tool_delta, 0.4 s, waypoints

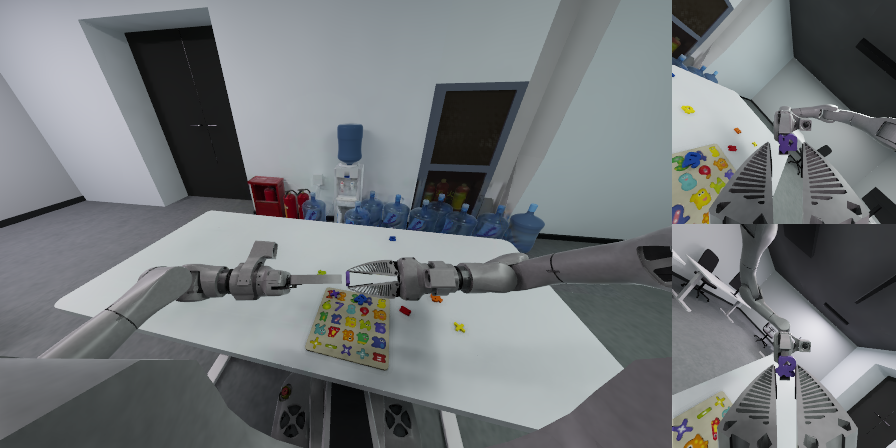R 39 366 365, -100 0 0, 0 -71 71, 31. L -6 363 363, 100 0 1, 1 -72 -70, 49. Base. Camera 581, 0 50 87, 100 1 0

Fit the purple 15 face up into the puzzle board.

R500500500500500500496 L503502513499500500499
